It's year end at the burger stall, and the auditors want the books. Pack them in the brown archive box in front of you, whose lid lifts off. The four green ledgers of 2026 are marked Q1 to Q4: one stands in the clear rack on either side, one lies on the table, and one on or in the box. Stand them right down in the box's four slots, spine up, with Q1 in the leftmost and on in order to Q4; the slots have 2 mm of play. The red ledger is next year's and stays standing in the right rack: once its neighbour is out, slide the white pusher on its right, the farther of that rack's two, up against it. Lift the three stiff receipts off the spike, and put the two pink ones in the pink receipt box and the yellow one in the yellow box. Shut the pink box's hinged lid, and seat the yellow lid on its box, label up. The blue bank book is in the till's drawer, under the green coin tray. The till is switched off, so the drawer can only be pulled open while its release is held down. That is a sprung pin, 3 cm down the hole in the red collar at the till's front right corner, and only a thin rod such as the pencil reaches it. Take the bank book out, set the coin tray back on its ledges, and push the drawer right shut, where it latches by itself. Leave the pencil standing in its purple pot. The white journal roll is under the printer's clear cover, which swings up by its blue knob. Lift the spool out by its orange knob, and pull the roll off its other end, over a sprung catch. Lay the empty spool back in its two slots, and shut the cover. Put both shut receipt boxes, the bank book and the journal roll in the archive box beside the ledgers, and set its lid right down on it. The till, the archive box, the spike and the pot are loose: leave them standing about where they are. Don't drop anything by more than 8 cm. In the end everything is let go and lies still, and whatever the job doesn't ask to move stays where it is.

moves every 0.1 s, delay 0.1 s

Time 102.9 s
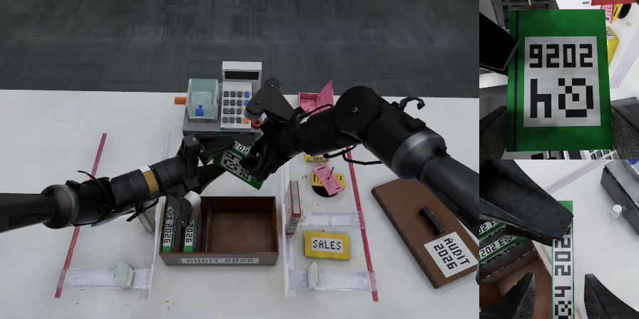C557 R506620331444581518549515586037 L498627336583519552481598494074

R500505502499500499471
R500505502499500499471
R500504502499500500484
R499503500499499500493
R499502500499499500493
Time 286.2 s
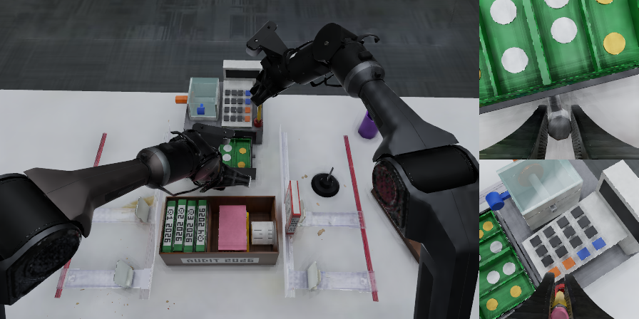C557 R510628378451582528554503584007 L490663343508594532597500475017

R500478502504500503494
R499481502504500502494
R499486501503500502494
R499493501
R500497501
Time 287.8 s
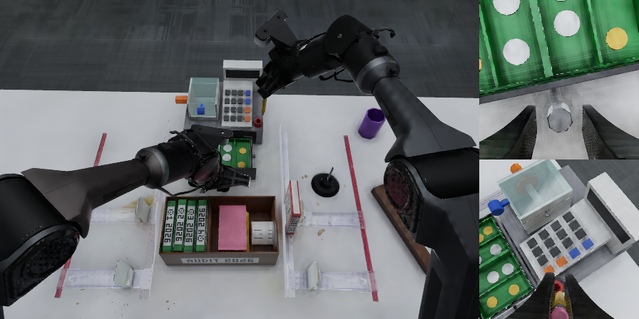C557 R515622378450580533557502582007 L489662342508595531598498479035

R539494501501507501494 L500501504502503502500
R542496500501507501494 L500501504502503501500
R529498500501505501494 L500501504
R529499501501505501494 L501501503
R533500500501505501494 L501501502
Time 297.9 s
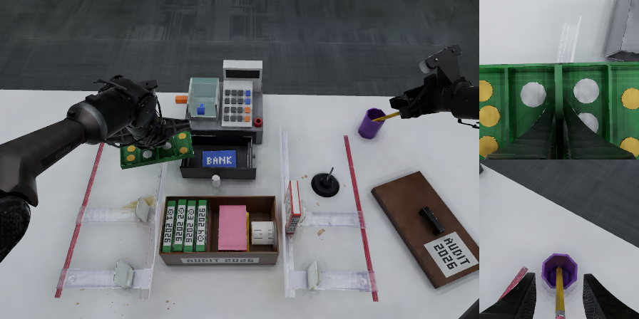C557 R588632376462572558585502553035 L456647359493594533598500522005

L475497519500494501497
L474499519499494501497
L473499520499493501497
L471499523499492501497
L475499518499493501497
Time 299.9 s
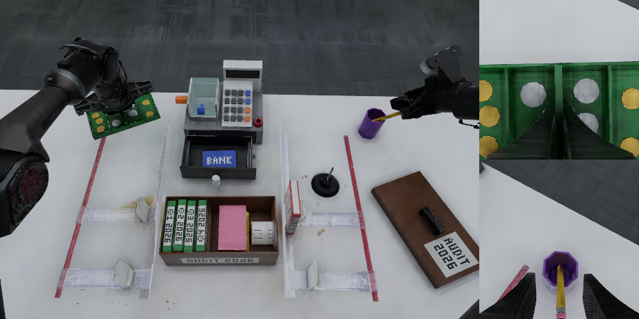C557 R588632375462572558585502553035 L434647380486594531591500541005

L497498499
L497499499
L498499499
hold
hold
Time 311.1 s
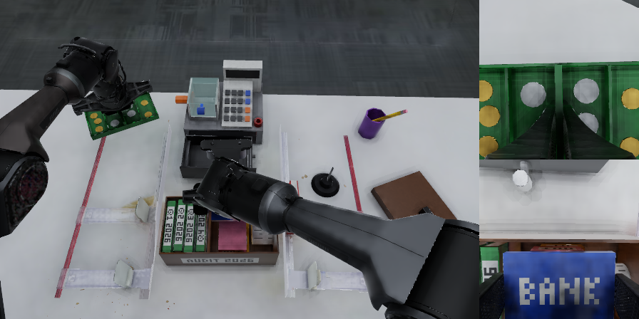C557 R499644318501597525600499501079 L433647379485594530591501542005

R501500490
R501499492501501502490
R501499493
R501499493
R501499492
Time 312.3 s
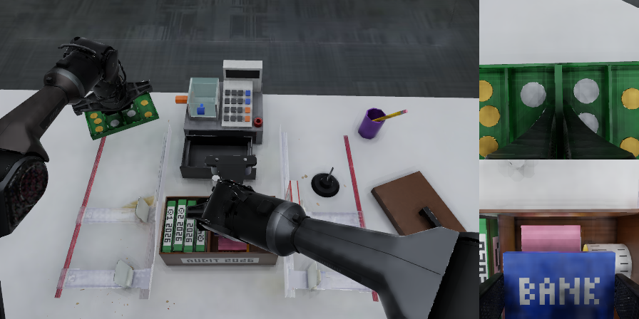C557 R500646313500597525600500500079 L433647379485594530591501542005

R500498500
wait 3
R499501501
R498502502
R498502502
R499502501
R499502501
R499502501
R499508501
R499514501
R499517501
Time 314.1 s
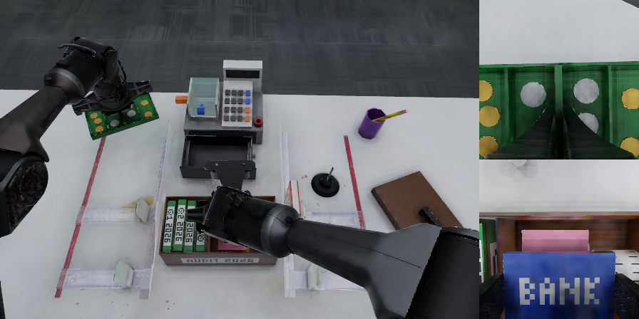C557 R499650314498596526600502500079 L433647379485594530591501542005

R502504498
R502504498
R502504498499500499514 L509500488501503499497
R502503499499500499509 L519500477502505499497
R501503499499500499505 L522500475503506499497
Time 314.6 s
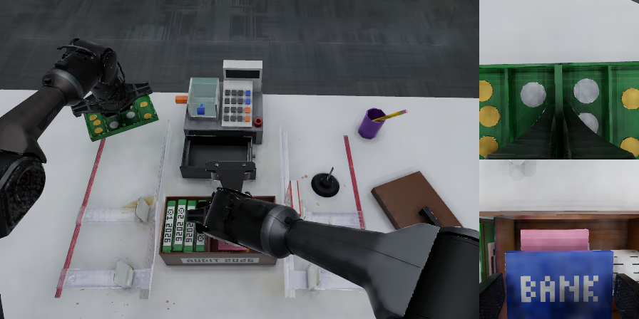C557 R499651314499596526600502500085 L433647377486594530591501541005

R501502499 L528499474504508499497
R501502499 L530499473505508499497
L530499472505508499497
R501492499 L533499473505508498497
R501482499 L536499475505509498497
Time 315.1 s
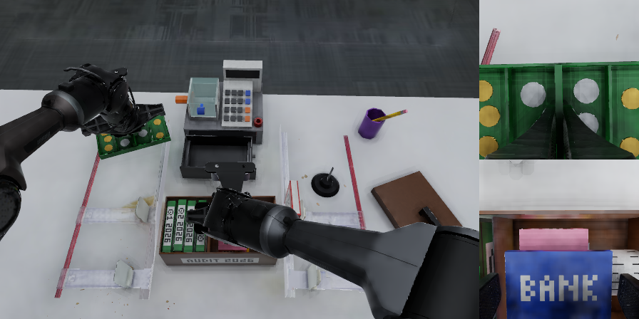C557 R499652314499597526600501500088 L445646363490593536595498530005

R501475499 L537499477504509498497
R500468500 L540499483505509498497
R500466500 L543499489505510498497
R500467500 L544498492505509498497
R510470499500499500500 L545498499504509498497
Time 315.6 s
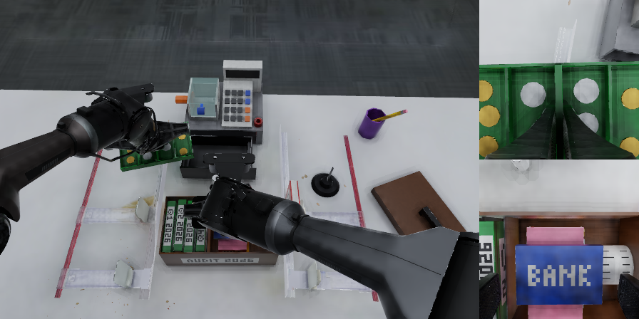C557 R499643314499597526600501500088 L460646356497591542598495517005

R520473499500498500500 L546498504504509499497
R527476500501497500500 L546498508504509499497
R536485499501496500460 L545500510504508499497
R542494498500495500460 L544502511503508499497
R545498499500495500466 L543502512503507499497
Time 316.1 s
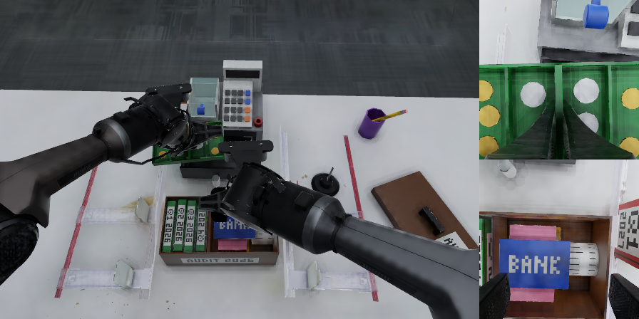C557 R508636313499597526600500504065 L476644358504588547600493506005

R529497501501496501485 L529503507501505500497
R528497501502495501494 L522508505501504500497
R532497502502495502500 L518513504500504501497
R539499502502494502500 L519517505501504500497
R527498501501496502500 L516513504501503500497
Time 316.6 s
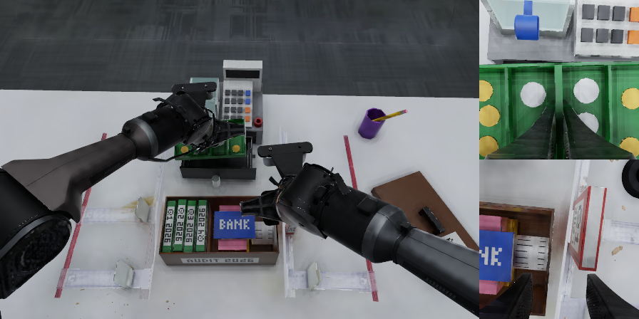C557 R524636313498597525599499510040 L487646361507587548600492500005

R527499502502495502500 L512507503
R531499502502495502500 L508503503
R539501503502495501500 L506501502
R527499502502496501500 L505501502
R527500503502496501500 L505502502
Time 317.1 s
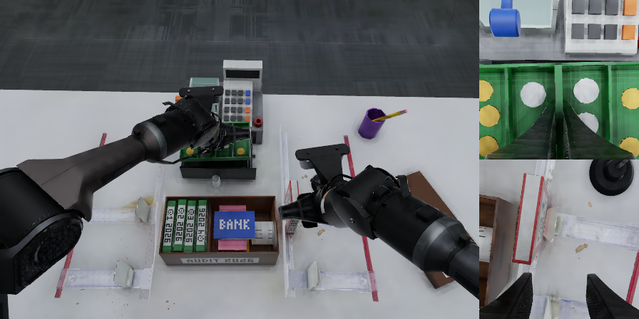C557 R538638312497597524599500516040 L489648361507587548600492498005

R531501504502496502500 L504502501
R539503504503495501500 L503501501
R526501503503496501500
R527501504503496501500
R532502505503496501500
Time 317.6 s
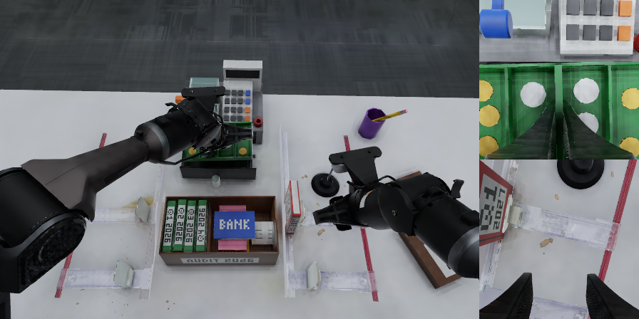C557 R551640313495597524598500521040 L490649361508587549600492498005

R539504505503496501500
R526502504503497501500
R526503505503497501500
R532505505502497500500
R540508506502496500500
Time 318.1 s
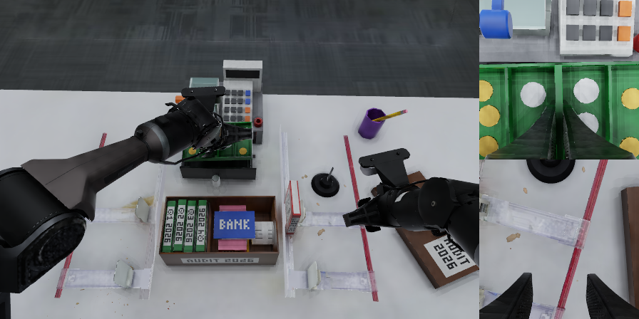C557 R564643313493597525597501525040 L490649361508587549600492498005

R528506504502497500500
R528506505502497500500
R532507505501497500500
R540509505501497500500
R529504506502497500500
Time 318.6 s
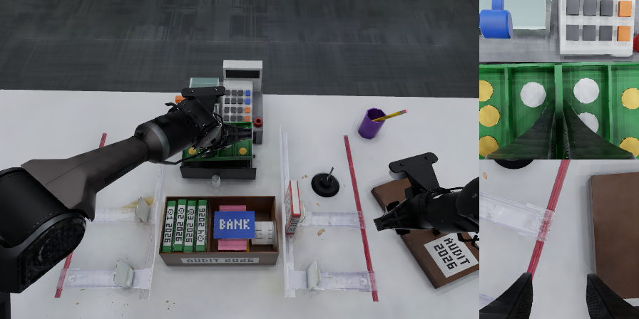C557 R577647314491597524596502529040 L490649361508587549600492498005

R530503507503497500500
R533504507502497500500
R537506506502497500500
R529504505501497500500
R524503505
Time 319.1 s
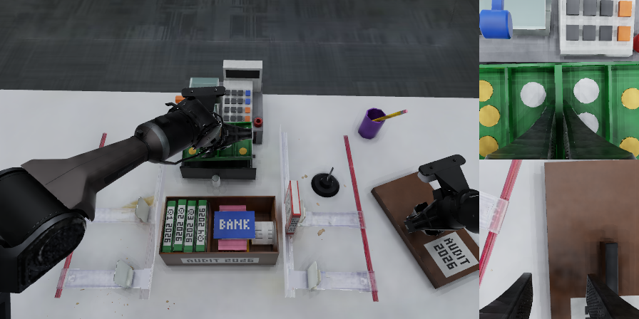C557 R591650315491596525595501532040 L490649362508587549600492498005

R520502504
R518502503501498501500
R515501503
R512500503
R510499503
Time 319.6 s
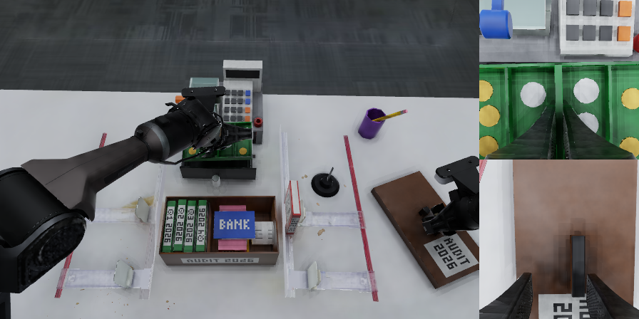C557 R599652316490596525594500535040 L490649362508587549600492498005

R509499503
R509499503501499501500
R509499502
R507499502
R504498502
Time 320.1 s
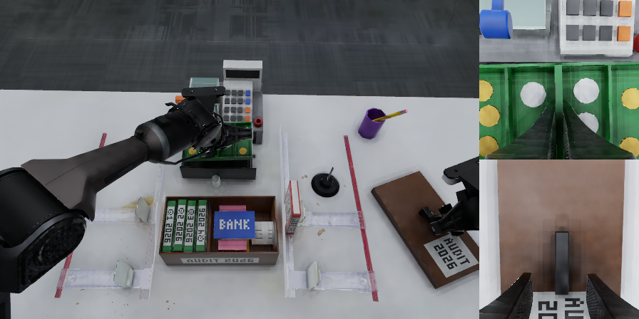C557 R603653316490596525593500536040 L490649362508587549600492498005

R502498502
R501497502
R501497502
R500497502
R500497502
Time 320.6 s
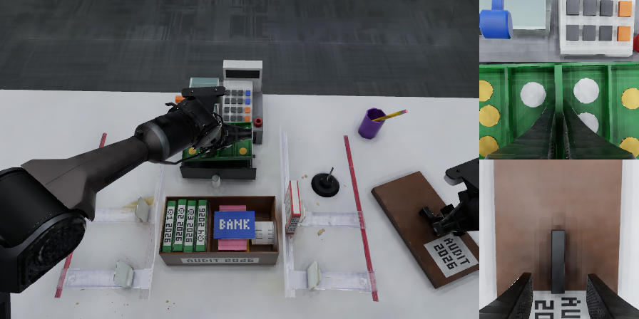C557 R603653316490596525593500536040 L490649362508587549600492498005

R500498502
hold
hold
hold
hold
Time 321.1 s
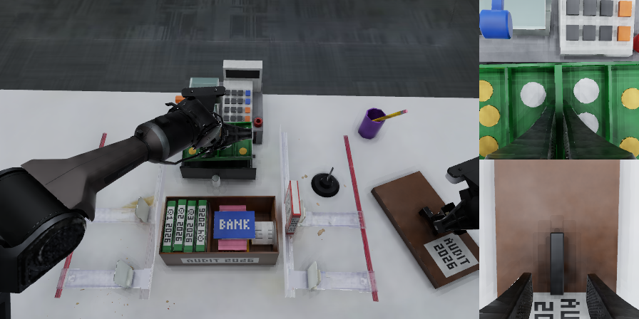C557 R603653317489596526593501536040 L490649362508587549600492498005

L501501500
L501502500
L501506500
L501509500
L501512500
L500514499
L500516498
L500516498
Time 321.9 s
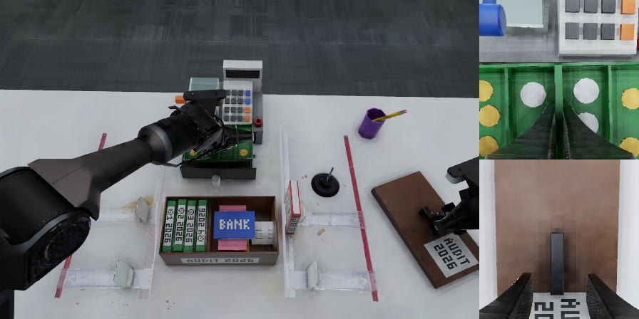C557 R603653317489596526593501536040 L491652362509587549600491498005

L500511498
L500507498
L499504497
L500503497
L496503495
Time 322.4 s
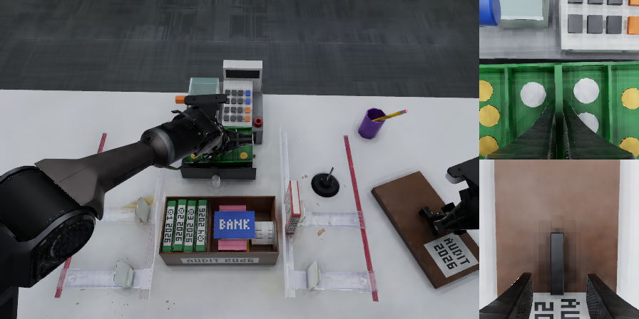C557 R603653317489596526593501536040 L491655362508587549600492498005

L493503494
L490502493
L489497494
L491497494
L493499495
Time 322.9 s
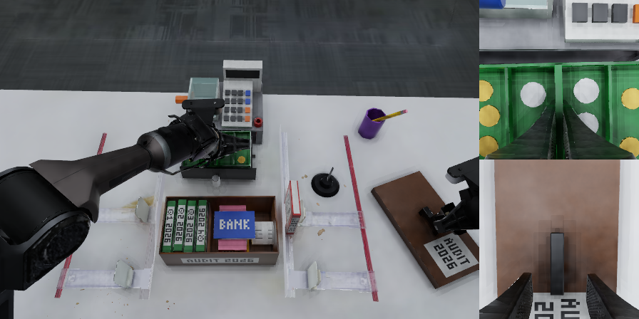C557 R603653317489596526593501536040 L489655361510586550600491496005

L494503496495499503497
L495506496492500504497
L495508497490500505497
L495511497489500506497
L496512498490500506497
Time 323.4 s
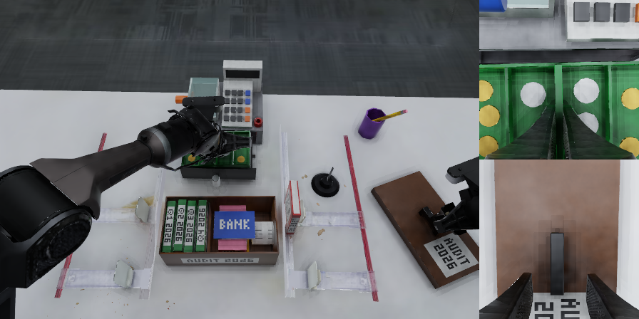C557 R603653317489596526593501536040 L489656361508589545600493497005

L498513498491500505497
L498511497493500504497
L498510498494500504497
L499510498495500504497
L500508498495500503497
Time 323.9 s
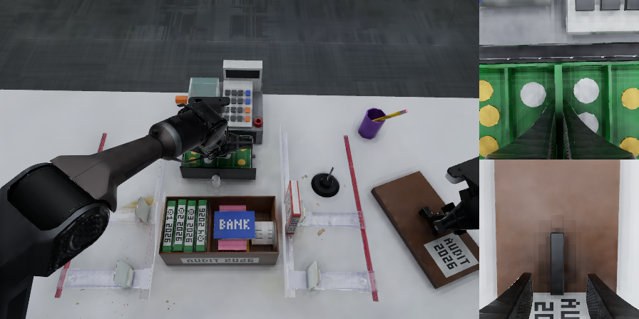C557 R603653317489596526593501536040 L490660361503593538600498497005

L500505498496499502497
L499502498
L499501498
L499501498
L499500498
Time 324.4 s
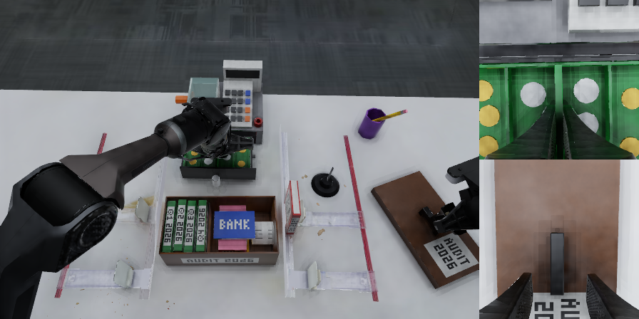C557 R603653317489596526593501536040 L490661361501594535600500498005

L499501498
hold
hold
hold
L499500499500500500523
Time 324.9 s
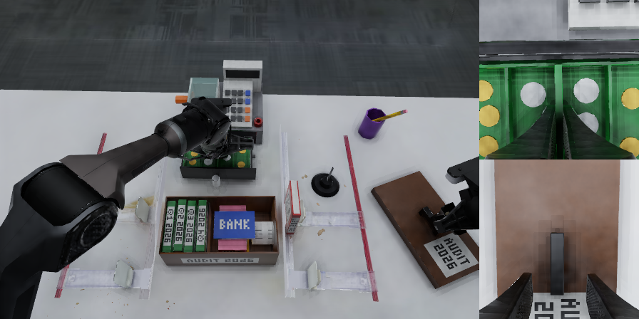C557 R603653317489596526593501536040 L489661361501594534600500498005

L499500499500500500523
L499500499500500500515
hold
hold
hold
hold
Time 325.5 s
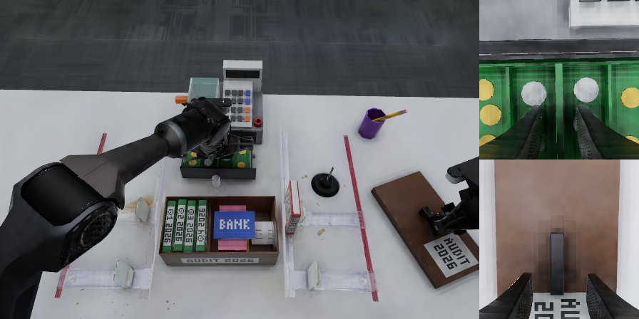C557 R603653317489596526593501536040 L489661361500594534600500498026

L501486500
L501473500
L501462500
L501456500
L501467488
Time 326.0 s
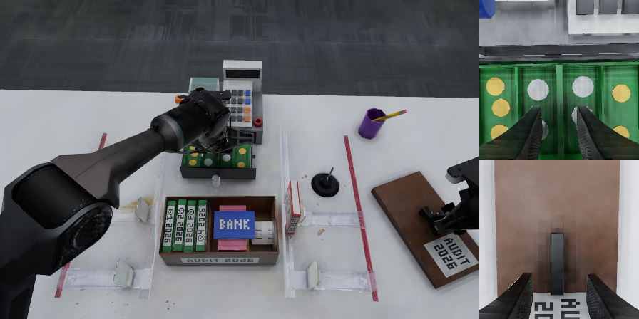C557 R603653317489596526593501536040 L490652361501594534600500498026

L500480476
L500502468500500500515
L501518464500500501515
L502526466502500500507
L502518479
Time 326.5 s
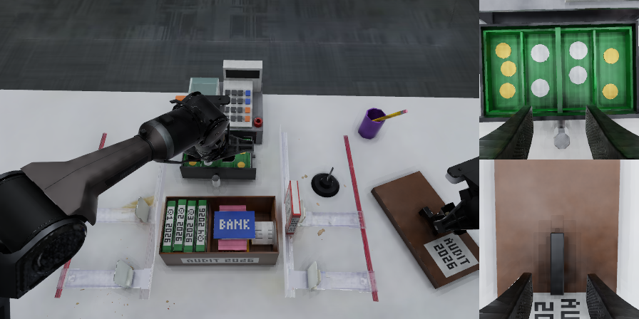C557 R603653317489596526593501536040 L489650349500594533600501497040

L502520488503499499500
L503525494503499499500
L502522508504499499500
L503517520504500500500
L502510531504501500500
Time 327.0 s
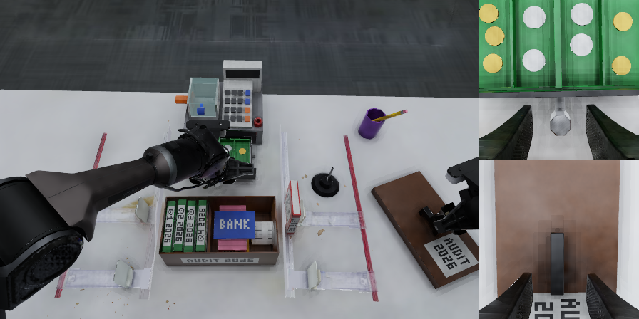C557 R603653317489596526593501536040 L489659345501593536600500498040

L501504537505500500500
L499500541506500500500
L499499542506500500500
L499499541505501501500
L498499541505501501500
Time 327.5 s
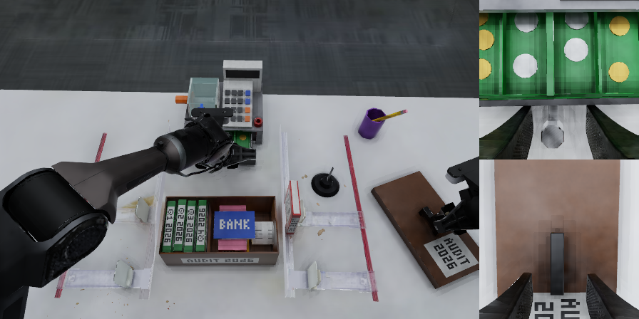C557 R603653317489596526593501536040 L491661359502591541600499498040

L498499537504501501500
L498500532503500501500
L498500528
L498499526
L497499520
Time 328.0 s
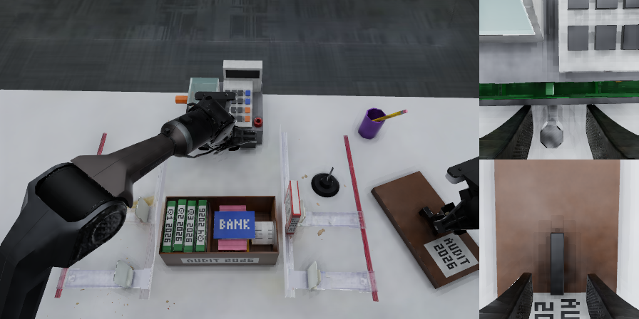C557 R603653317489596526593501536040 L491661368500590543600500498040

L497499515
L497500510
L497500510
L497493505
L496487501
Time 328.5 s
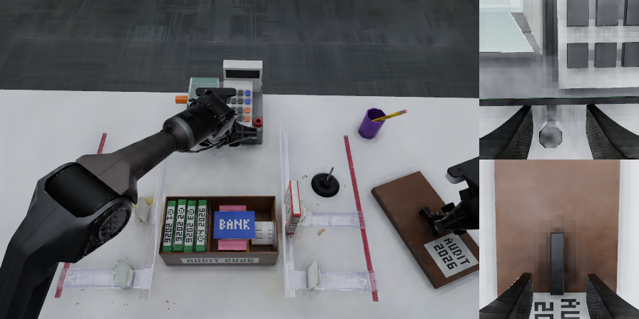C557 R603653317489596526593501536040 L491661370500591542600501498040

L496481496
L497477492
L498483493
L499492495
L499498497
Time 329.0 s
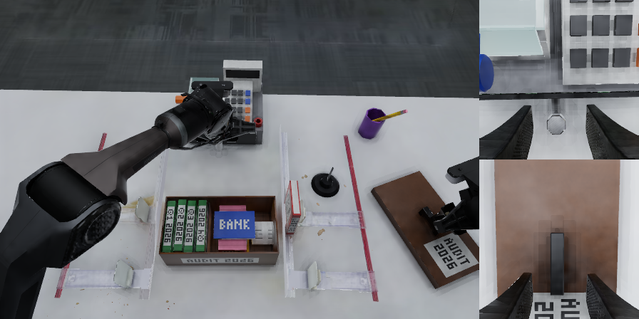C557 R603653317489596526593501536040 L490654369502590544600499498040

L499501497
L500500498
L500500498
hold
hold
hold
